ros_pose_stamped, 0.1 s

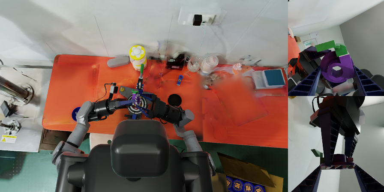R 325 -13 295, 28 88 38, -95 21 22, 66. L 326 0 293, 13 -90 42, -25 38 89, 65. Camera 41 -34 1244, 31 0 -95, -1 -100 0
right_pose: {position: {x: 0.3253, y: -0.0128, z: 0.2946}, orientation: {x: -0.272, y: 0.485, z: 0.566, w: 0.609}}
right_gripper: {position: 0.0657}
left_pose: {position: {x: 0.3255, y: -0.0001, z: 0.2929}, orientation: {x: 0.540, y: -0.015, z: 0.142, w: 0.829}}
left_gripper: {position: 0.0653}

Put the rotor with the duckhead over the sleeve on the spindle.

right_pose: {position: {x: 0.3265, y: -0.0130, z: 0.2942}, orientation: {x: -0.271, y: 0.485, z: 0.566, w: 0.609}}
right_gripper: {position: 0.0244}
left_pose: {position: {x: 0.3249, y: 0.0000, z: 0.2935}, orientation: {x: 0.536, y: -0.018, z: 0.138, w: 0.833}}
left_gripper: {position: 0.0793}
